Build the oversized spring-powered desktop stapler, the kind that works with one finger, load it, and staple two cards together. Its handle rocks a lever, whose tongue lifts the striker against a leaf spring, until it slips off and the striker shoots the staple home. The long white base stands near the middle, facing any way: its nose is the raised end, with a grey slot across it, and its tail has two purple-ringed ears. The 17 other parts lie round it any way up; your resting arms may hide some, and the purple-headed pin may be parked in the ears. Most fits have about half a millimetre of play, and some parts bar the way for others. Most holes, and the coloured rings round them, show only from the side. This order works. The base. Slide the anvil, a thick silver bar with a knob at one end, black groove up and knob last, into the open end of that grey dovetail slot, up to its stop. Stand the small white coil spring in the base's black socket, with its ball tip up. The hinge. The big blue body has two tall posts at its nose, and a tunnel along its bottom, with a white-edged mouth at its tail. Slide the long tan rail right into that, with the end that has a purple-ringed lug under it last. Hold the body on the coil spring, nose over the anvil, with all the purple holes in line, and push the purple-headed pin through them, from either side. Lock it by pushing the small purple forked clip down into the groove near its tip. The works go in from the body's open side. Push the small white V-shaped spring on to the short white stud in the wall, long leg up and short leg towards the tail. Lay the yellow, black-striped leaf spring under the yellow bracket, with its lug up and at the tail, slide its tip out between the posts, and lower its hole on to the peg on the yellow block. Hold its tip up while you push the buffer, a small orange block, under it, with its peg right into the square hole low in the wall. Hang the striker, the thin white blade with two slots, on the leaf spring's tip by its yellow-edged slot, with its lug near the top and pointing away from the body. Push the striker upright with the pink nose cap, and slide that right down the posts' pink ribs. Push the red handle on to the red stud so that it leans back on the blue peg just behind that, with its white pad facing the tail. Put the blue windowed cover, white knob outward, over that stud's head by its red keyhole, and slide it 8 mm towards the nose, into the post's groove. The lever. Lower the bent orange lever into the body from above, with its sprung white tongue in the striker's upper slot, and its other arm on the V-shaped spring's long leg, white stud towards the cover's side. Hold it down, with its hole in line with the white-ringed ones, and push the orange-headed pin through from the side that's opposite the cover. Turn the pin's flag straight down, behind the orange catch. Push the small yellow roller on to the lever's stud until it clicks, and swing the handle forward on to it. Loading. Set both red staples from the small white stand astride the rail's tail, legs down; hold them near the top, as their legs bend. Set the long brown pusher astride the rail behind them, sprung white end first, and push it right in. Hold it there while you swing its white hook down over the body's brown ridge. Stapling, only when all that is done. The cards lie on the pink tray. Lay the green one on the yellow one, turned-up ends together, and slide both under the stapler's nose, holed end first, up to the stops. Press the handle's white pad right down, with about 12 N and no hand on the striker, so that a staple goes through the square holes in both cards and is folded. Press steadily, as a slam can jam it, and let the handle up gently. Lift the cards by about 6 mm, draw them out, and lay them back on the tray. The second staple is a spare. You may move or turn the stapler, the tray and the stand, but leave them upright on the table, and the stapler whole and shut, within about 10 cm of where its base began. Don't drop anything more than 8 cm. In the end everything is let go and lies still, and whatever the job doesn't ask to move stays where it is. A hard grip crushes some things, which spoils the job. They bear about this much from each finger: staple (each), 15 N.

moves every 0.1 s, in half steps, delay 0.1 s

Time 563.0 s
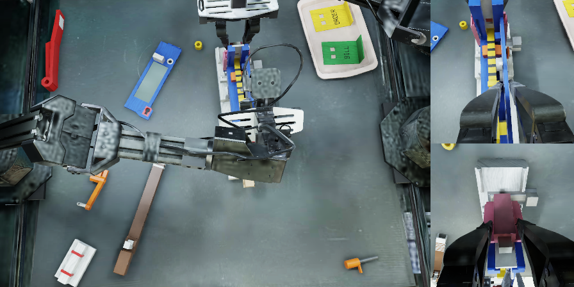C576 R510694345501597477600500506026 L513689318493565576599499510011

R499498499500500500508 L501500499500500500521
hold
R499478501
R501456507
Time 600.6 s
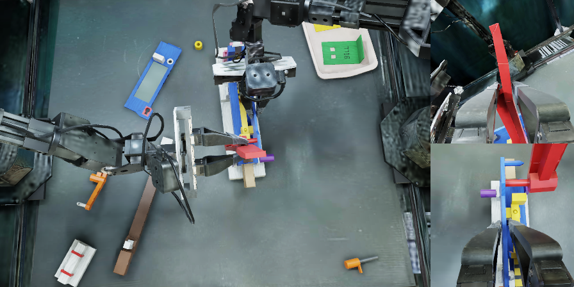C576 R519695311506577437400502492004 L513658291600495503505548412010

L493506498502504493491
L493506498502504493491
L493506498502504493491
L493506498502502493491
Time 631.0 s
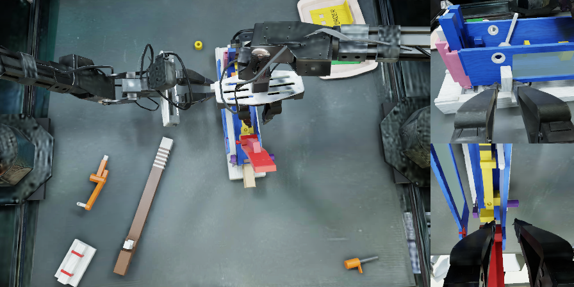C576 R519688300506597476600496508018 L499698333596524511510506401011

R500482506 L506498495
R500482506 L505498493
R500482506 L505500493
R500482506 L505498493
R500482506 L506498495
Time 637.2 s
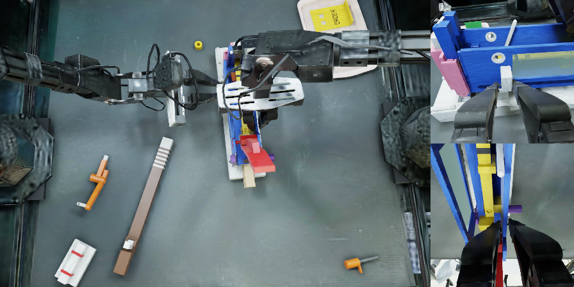C576 R519693300503597477600499508005 L502697332597524510509506401011

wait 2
L503500500
L504500502
L505500503
L507502502
L510498502
L508500500
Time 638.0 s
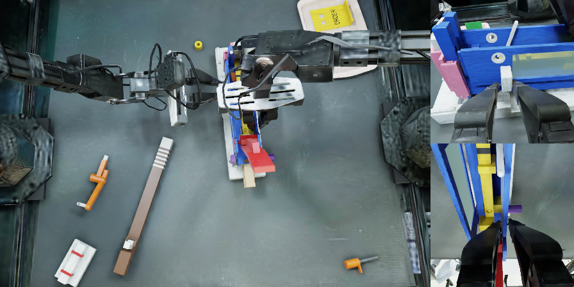C576 R519693300503597477600499508005 L503697332597524510509506401011

L504500502
hold
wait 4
L504500499499498499490
L506500500
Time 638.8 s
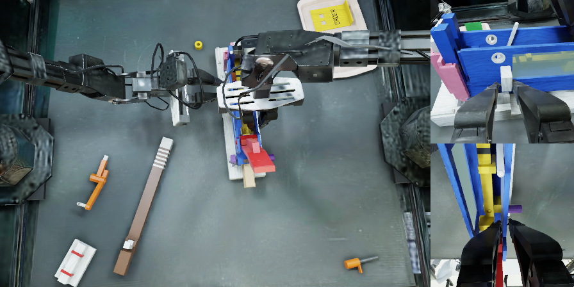C576 R519693300503597477600499508005 L504697333597524511510505401011

L506500500
hold
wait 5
L500500503500498497490
L501500504
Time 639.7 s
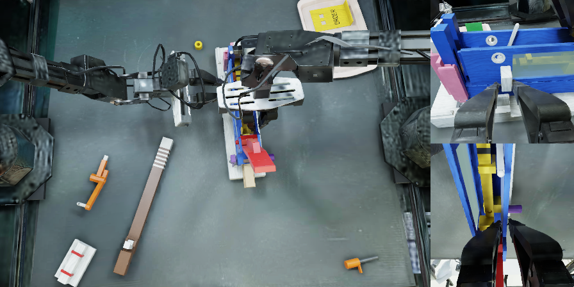C576 R519693300503597477600499508005 L505697333597523511510505401011

L501498507
L500498508
L499498511499500499490
L499498514
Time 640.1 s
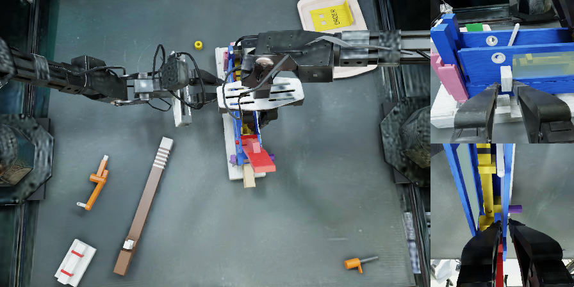C576 R519693300503597477600499508005 L505697333597523511510505401011

L499496514
L499498517501498499490
L499496517
L498498518499498499490
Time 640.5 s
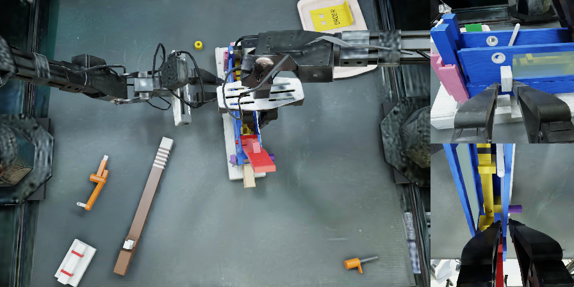C576 R519693300503597477600499508005 L505697333597522510509504401011

L497496521
L497498521
L497496521
L499496520
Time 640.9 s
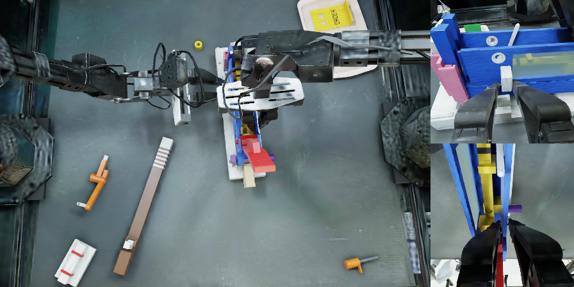C576 R519693300503597477600499508005 L505697333597522509508504400011

L497496521
L497496521
L497498521
L497496521
L497496521
L499496520
L497496521
L499496520
L497496521
L497496521
L499496520
L497496521
L499496520
L497496521
L498496518
L500498508
L503498500
L503498495
L502498496
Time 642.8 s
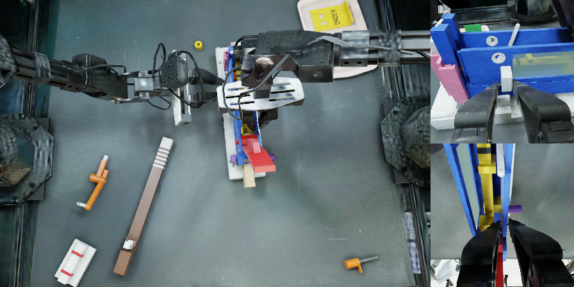C576 R519693300503597477600499507005 L505697333597522510510504401011

L500498494
L499498501
L498498507
L500498508497500500490
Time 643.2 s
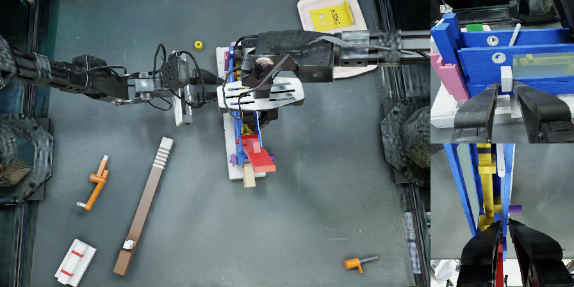C576 R519693300503597477600499507005 L505697333597522511510504401011

L498498510
L498498513
L498498515503500500490
L498498518501498499490
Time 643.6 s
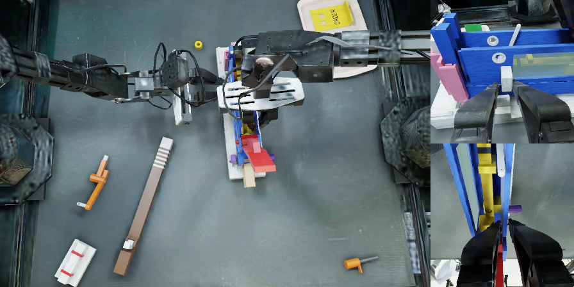C576 R519693300503597477600499507005 L505697333597522509509503400011

L498496518499498499490
L496496520
L497496521501498499490
L496498520
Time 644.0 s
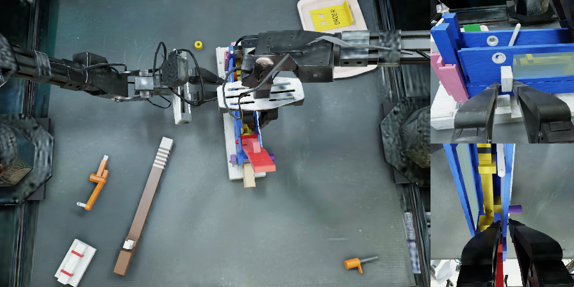C576 R519693300503597477600499507004 L505697333597522508508503400011

L498496518
L496496520
L498496518
L497496521
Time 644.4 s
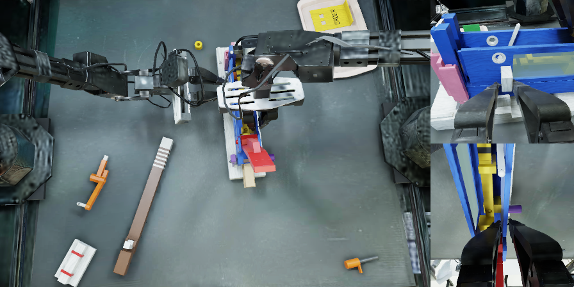C576 R519693300503597477600499507004 L505697334597522508508504400011

L498498515
L498496513
L498496513
L498496513
L498498513
L498496513
L497496511
L497496511
L498496513
L498498513
L498496510
L498498510
L498498510
L498498510
L498498510
L498500510
L500498508
L501498504
L503498500499500499490
L501500501
L501498504
L502496506
L502498509497500500490
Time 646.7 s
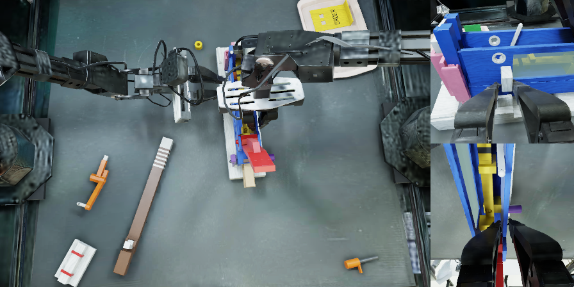C576 R519693300503597477600499507004 L505697334597522508507504400011

L501496513
L501498513500498500490
L501496516
L501496516
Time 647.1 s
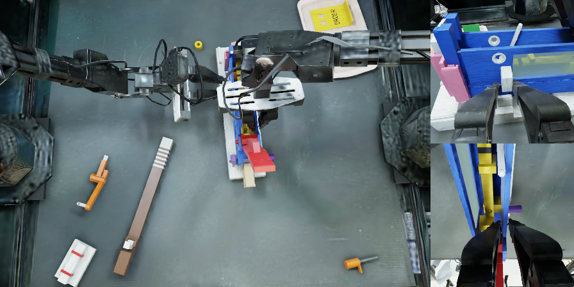C576 R519693300503597477600499507004 L506697334597522507506503400011

L501498516
L501496516
L499496514
L501498516
L501496516
L499496514
L499498514
L499498514
L501496516
L499496514
L499498514
L501498516
L501498516
L499496514
L501498507
L503496503499500499490
L503498497
L504496496500502500490
L504496496499500501490
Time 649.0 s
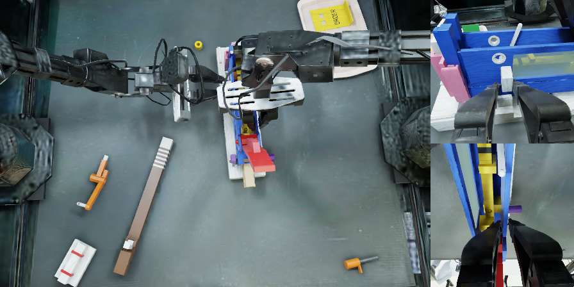C576 R519693300503597477600499507004 L506697334597522506506504400011

L503498495
L505498493
L505496493
L505496493
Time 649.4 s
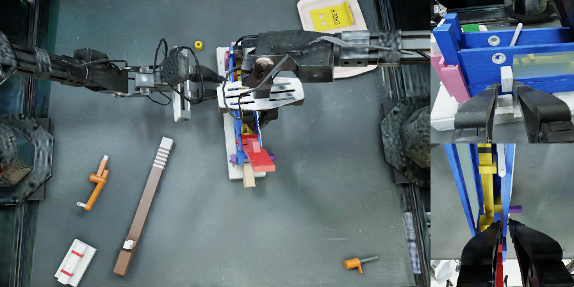C576 R519693300503597477600499507004 L506697334597523506505503400011

L505498493
L505498493
L505496493
L505498493
L505498493
L505498493
L505496493
L505498493
L505496493
L503498495
L505496493
L505498493
L503496495
L505498493
L503498497
L501498499
L501498501
L500496503
L498498507
L500498508497498500490
L499498511
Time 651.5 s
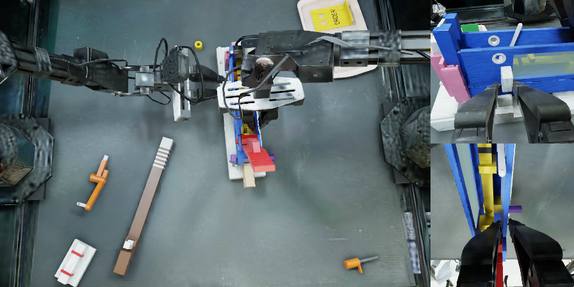C576 R519693300503597477600499507004 L506697334597523505505503400011

L499498514500498500490
L498500515
L498498515
L498498515
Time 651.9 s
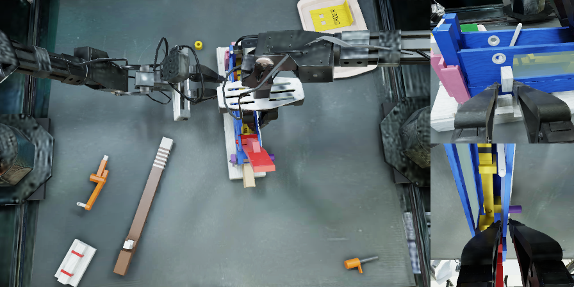C576 R519693300503597477600499507004 L506697334597523504504503400011

L499496517
L499498517
L498496515
L498498515
L499496517
L498498515
L498498515
L498498515
L498498515
L498498515
L498498515
L499496517
L499498514
L498498515
L498498510499498501490
L498498504
L499496501
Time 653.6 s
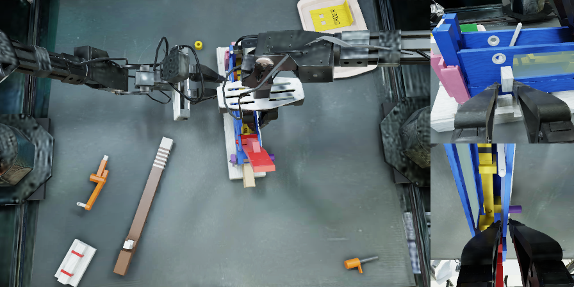C576 R519693300503597477600499507004 L506698334597523504503503400011

L497498503
L496498504
L497496505
L497498508
L494498511
L496498514
L495498515
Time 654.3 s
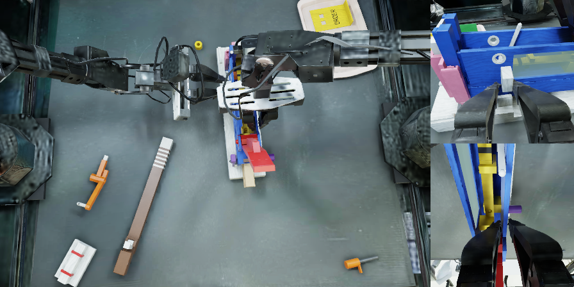C576 R519693300503597477600499507004 L506698334597523504503503400011

L494498514
L496496514
L497498511
L495500512
L495498512
L495498512
L495498512
L495498515
L495498512
L496498514
L495498512
L494498514
L496498514
L498498507499498501490
L497498503498500504490
L500496497
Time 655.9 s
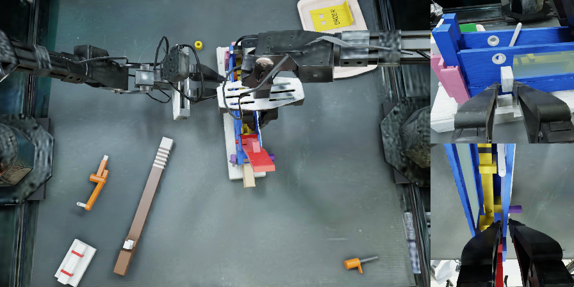C576 R519693300503597477600499507004 L506698334597524503502503400011

L502496493
L503496492500500503490
L502496493498500504490
L503498495
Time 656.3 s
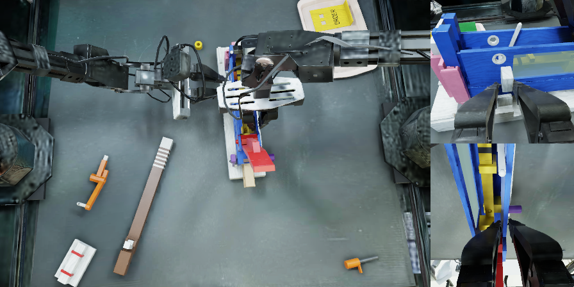C576 R519693300503597477600499507004 L506698334597526503502503400011

L502500496
L502498496
L502498496
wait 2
L503498497
hold
L502498496
L502498496
L502496496
L503500495
L502498496
L503496495
L502500496
L503498497
L503496497
L502498496
L502496496
L504496496498500504490
L506496498497502505490
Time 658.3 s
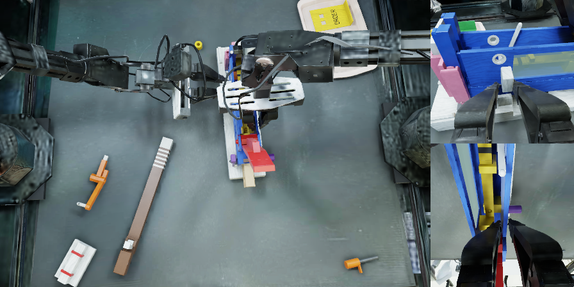C576 R519693300503597477600499507004 L506698334596527503502502400011

L506498498
L503498500
L503498503
L501498507
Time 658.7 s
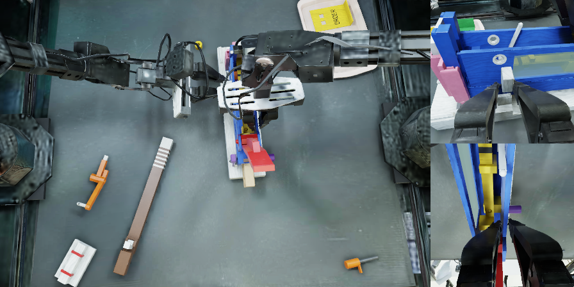C576 R519693300503597477600499507005 L506698334596528501501501400011

L501498510
L499500514
L499500514
L499498517
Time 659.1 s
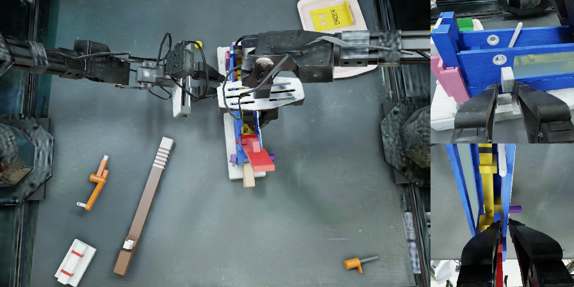C576 R519693300503597477600499507005 L506698334596529500500501400011

L499498517
L499498517
L499498517
L499498517
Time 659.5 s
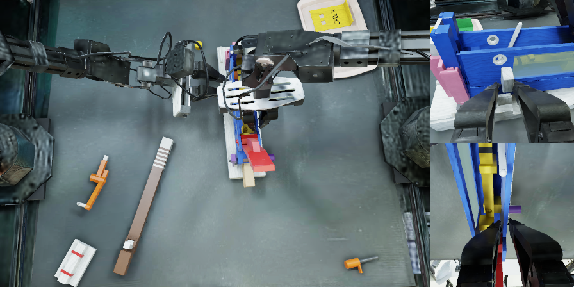C576 R519693300503597477600499507005 L506698334596529500499501400011

L499498517
L499496517
L499498517
L499496517501494499490
L498500515
L499498517
L499498517499494499490
L499498517
L499498517
L499498517
L499496517
L499498517
L498498515
L499498517
L499496511499496501490
L501498504499498501490
L501498499500500503490
L502498493
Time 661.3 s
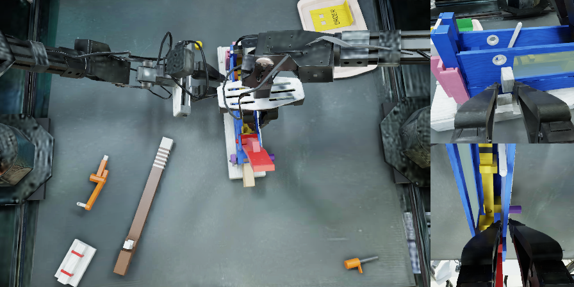C576 R520693300503597477600499507005 L506698334596529500499501400011

L502498490498500504490
L502498490
L502498487498500507490
L503496489
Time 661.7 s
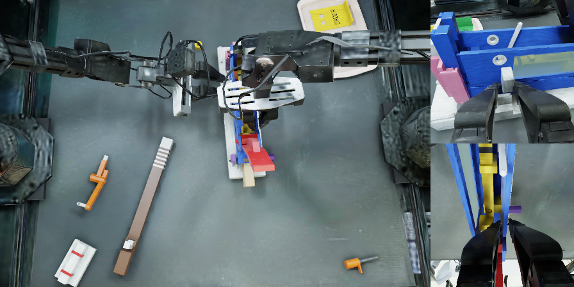C576 R520693300503597477600499507005 L506698334595531500500501400011

L502498487
L503498489
L503498489
L503498489
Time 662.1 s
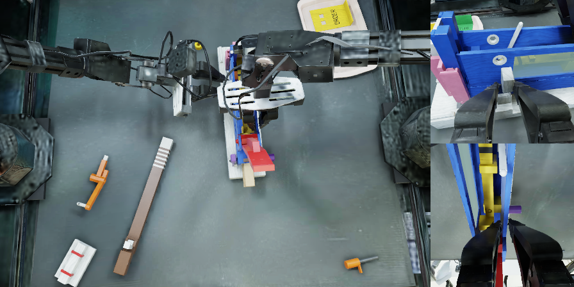C576 R520693300503597477600499507005 L506698334595532500500501400011

L502498490
L502498490
L502498487
L503498489
L502500487
L502498490
L502498490
L502498490
L502498487
L503496489
L501500499
L500500506499498501490
L501502507
L501502513
L500502518497494500490
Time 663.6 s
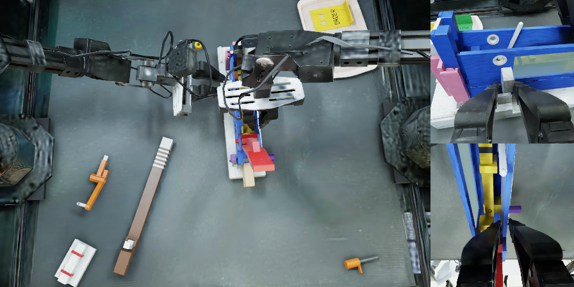C576 R520693300503597477600499507005 L506698334595532500499500400011

L502502523500494500490
L501502526500492500490
L500502527499492499490
L500498527497492500490
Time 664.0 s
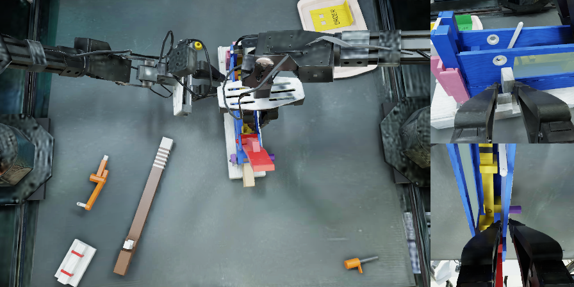C576 R520693300503597477600499507005 L506698334595532500499500400011

L500498527497492500490
L500502524500492500490
L500500524500492500490
L499500525497492500490
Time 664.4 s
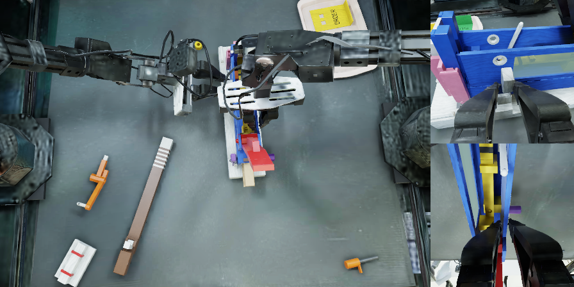C576 R520693300503597477600498507005 L507698335595532500500501400011

L500498524497492500490
L499500525499492501490
R497498497 L500500527499492501490
L499498525500492500490
L497500524500492500490
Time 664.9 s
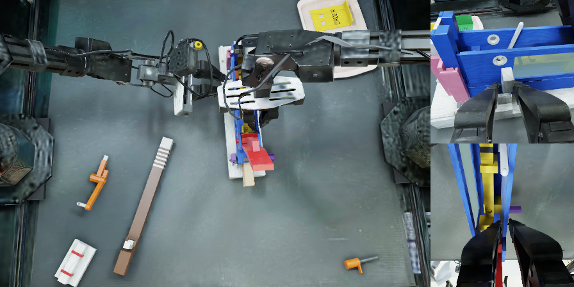C576 R520693300503597477600498507005 L507698335595532500500501400011

R497498497 L499500525497492500490
L497500524497492500490
L497500524497492500490
L497500524499492501490
L497500524499492501490
R497498497 L499498523499492499490
L497500524497492500490
R497500497 L499500525497492500490
L497500524499492501490
L500500518499494501490
L499498511500496500490
R496498496 L501498510
L499498511
R497500497 L498498510
L497498511
R497498497 L495498512
R497498497 L496500514
R497500497 L495496515
L493498517
R497498497 L493500517
R497498497 L495500515
R497498497 L495500515
R497498497 L495500518
R497500497 L495498515
L495498515
L495500518
L495498518
R497498497 L495498515
L495498515
L495498515
L495498515
R497500497 L495500515
L495498518
R497498497 L498498513
L500498508500498503490
L500496508
R497500497 L501496510501496501490
R497498497 L501494510
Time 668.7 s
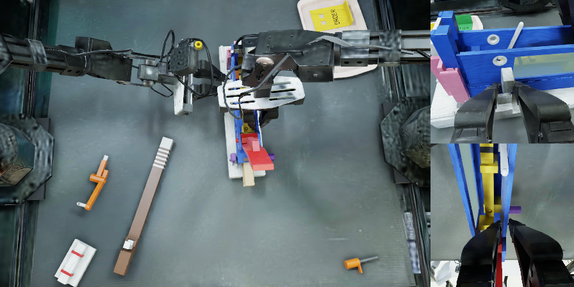C576 R520693300503597477600498507005 L507698335595532499499501400011

R497498497 L501492513
R497498497 L501494516
L501494516503494500490
R497498497 L500494518503494500490
L500494518
R496498496 L499496517
R497498497 L499496517
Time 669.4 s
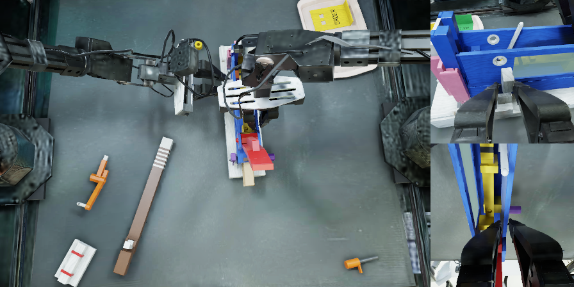C576 R520693300503597478600498507005 L507698335594533500499501400011

R497500497 L500494518
R497498497 L499496520
R497498497 L499496517
L499494517
R497500497 L499494517
R497498497 L500494518
R497498497 L499496517
R497498497 L499496517
R496498496 L499496520
R496498496 L499496517
R497500497 L499496517
R496500496 L501496510500496503490
R497500497 L501496504498500504490
R499500496 L502498496
R496498496 L503496497500502503490
R497498497 L503498495
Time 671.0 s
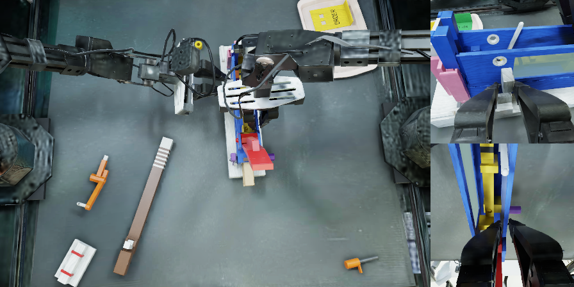C576 R520693300503597478600498507005 L507698335594534499499501400011

R496500496 L505498490
R496498496 L506498492
R497498497 L506498495
L507498499
R496498496 L505498503500498503490
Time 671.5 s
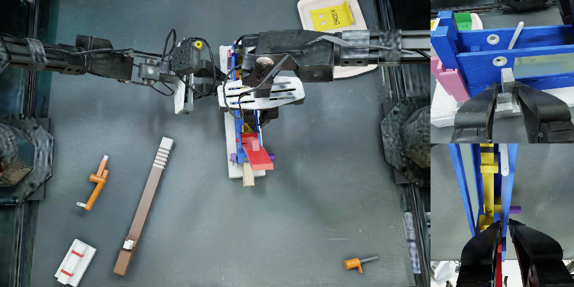C576 R520693300503597478600498507005 L507698335594535499499501400011

R499500496 L507498502
R496498496 L506498500
R496498496 L504496502
R496498496 L503496500
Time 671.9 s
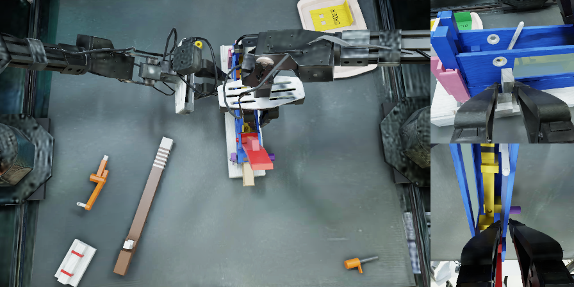C576 R520693301503597478600498507005 L507698335594535499499501400011

R496498496 L504498502
R496498496 L504496502
R496498496 L504496499
R496498496
R496498496 L503496500
R496498496
R496498496
R496498496 L504496502
R496498496 L504496499
R496498496 L503496497
R496498496 L500496497
R496498496 L500494497
R496498496 L499492496
R496498496 L499494496501496501490
R496498496 L499492496
R496498496 L497492497
R496500496 L498494494
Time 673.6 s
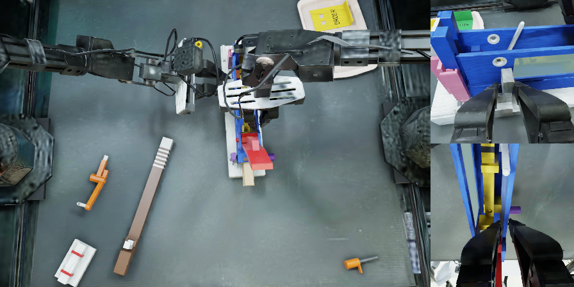C576 R520693301503597478600498507005 L507698335593536500500501400011

R496500496 L496494496
R496498496 L498492494
R496498496 L497492497
R496500496 L497492497
R496498496 L497494497
R496500496 L497492497
R496500498 L497492497
R496498496 L496494496
R496498496 L497492497
R496498496 L496494496
R496498496 L499492496
R496498496 L496494496
R496498496 L494492502500496500490
R496498496 L494492508501494501490
R496498496 L495490512501492501490
R496500496 L496488514501494501490
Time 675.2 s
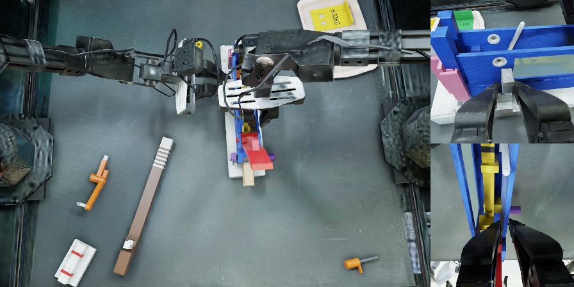C576 R520693301503597478600498507005 L507698335593537502501502400011

R496498496 L498488515
R496498496 L501488516503498500490
R496498496 L503486516503500500490
R496498496 L505490517
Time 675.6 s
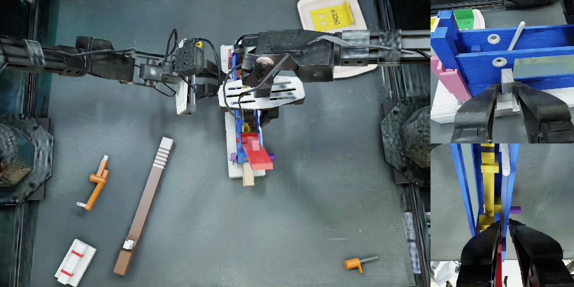C576 R520693301503597478600498507005 L507698335592538501500502400011

R496498496 L506490516500500497490
R496498496 L505494517
R496498496 L503492516
R496498496 L505490517
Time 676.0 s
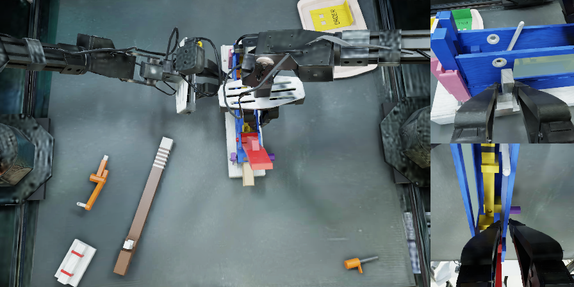C576 R520693301504597478600498507005 L508698335592538500499502400011

R495500494 L503492516
R496498496 L503492516
R496498496 L503492516
R496498496 L503492516
R496498496 L505492514
R496500496 L503492516
R495500494 L503492516
R496500496 L503492516
R495498497 L503492516
R496498496 L503492516
R497498497 L504496510500496500514
R497500500 L502498506500498500509
R500500500 L500498500500500500506
R500502500500500500496 L499502490
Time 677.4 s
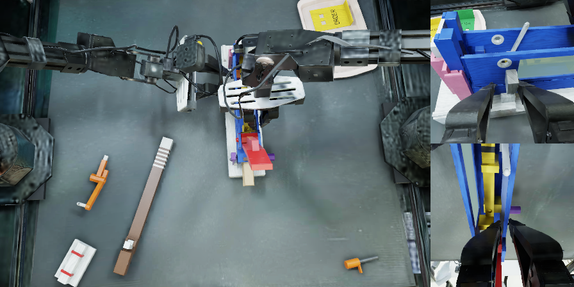C576 R520693301503597478600498507005 L508697336592538501500502400021

L499502490
L499502490
L498504491
L499502490
L499502490
L499502490
L500502492
L499504493
L499502493
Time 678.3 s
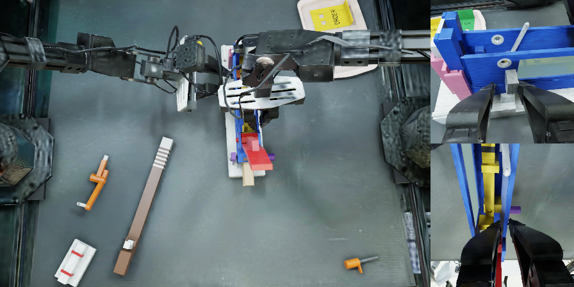C576 R520693301503597478600498507005 L508697336593538501500502400021

L499500493
L499502493
L500502494
L499502496
L499502496
L500502494
L500500494
hold
L499502496
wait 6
L500498497507504499500
L501496499516508499500
L501496499523510498500
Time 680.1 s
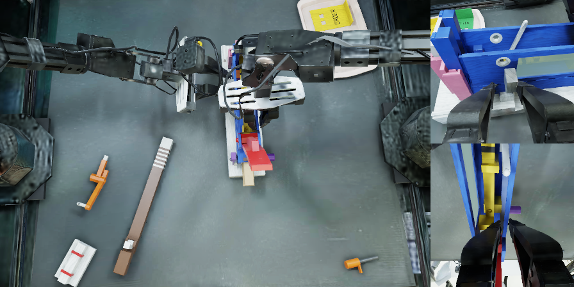C576 R520693300503597478600498507005 L508698336592538500498506400020

L503494497526510499500
L501494499524508500500
L501494499523508498500
L500494497523508498500
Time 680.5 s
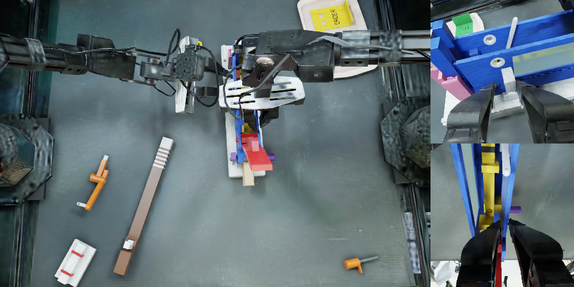C576 R520693300503597478600498507005 L508697336592539501492521403020

L500492497523508498500
L501490499523508498500
L500492497524508500500
L500490497524508500500
